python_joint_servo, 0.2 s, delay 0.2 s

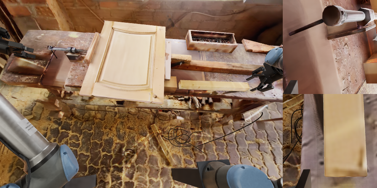R joints -121 -119 -97 -64 110 -119, 474 -721 44, 3 37 -93, 100 -8 0, 71. L joints -51 -145 -51 -122 45 75, 705 550 103, 3 -88 -47, -28 -46 84, 88. Camera 76 0 761, 46 -7 -89, -7 -100 4
right.servo_j([-2.113, -2.079, -1.695, -1.117, 1.912, -2.072])
right.gripper.move(0.071)
left.servo_j([-0.888, -2.534, -0.894, -2.133, 0.788, 1.302])
left.gripper.move(0.088)

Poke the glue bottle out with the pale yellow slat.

right.servo_j([-2.109, -2.089, -1.710, -1.094, 1.917, -2.069])
right.gripper.move(0.030)
left.servo_j([-0.882, -2.423, -1.047, -2.011, 0.838, 1.529])
